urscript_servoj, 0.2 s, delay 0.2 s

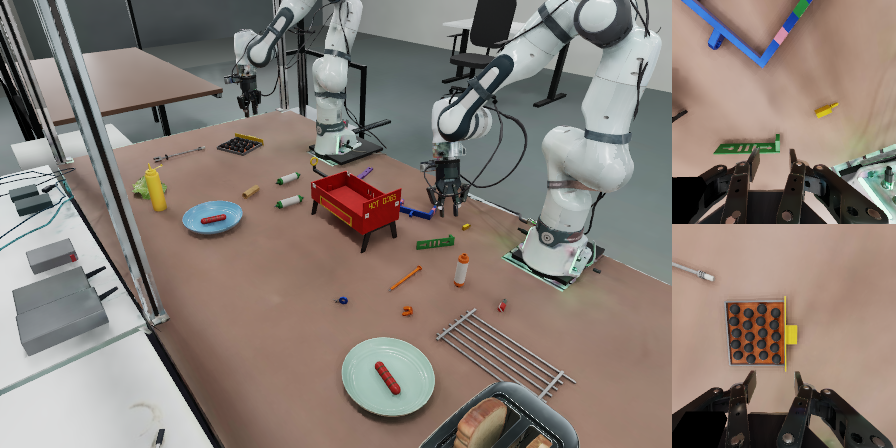R joints -23 -21 -36 -158 -15 140 24, 213 -835 152, 2 3 -100, -93 -35 -3, 51. L joints -26 -8 -53 -157 10 134 32, 116 237 88, 18 34 -92, -88 47 0, 38. Camera 1126 908 806, -53 -65 -55, -78 63 0
servoj([-0.4003, -0.3622, -0.6294, -2.7627, -0.2608, 2.4516, 0.4225]) # right
rq_move(101) # right
servoj([-0.4514, -0.1407, -0.9229, -2.7404, 0.1825, 2.3374, 0.5614]) # left
rq_move(139) # left

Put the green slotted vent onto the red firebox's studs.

servoj([-0.4209, -0.3417, -0.6225, -2.7572, -0.3025, 2.4690, 0.4264]) # right
rq_move(104) # right
servoj([-0.4490, -0.1370, -0.9244, -2.7410, 0.1874, 2.3408, 0.5563]) # left
rq_move(141) # left
